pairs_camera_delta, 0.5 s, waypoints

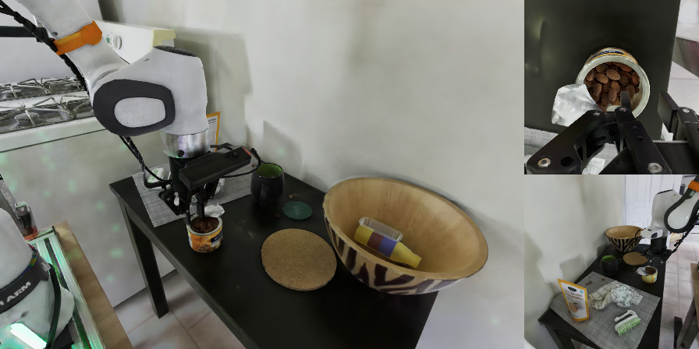R -156 94 594, -5 86 51, -69 34 -64, 32. Camera 503, 4 -85 -53

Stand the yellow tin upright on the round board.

position x=-10 y=+9 z=+1 rotation rx=+1.2 ry=-1.3 rz=-1.2 grip=-1
